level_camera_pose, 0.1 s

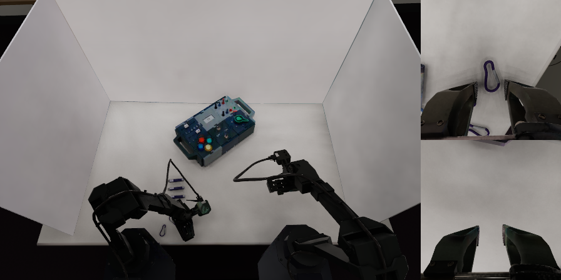R 255 924 330, 1 100 0, -98 1 -20, 29. L -124 1065 232, 2 100 -5, 38 -5 -92, 35. Camera 1078, -2 86 51, 100 2 0
R564731333501600500402501480029 L469766308502600495538495408035

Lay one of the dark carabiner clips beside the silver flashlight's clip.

R564731333501600500402501480030 L469766308502600495539495408036
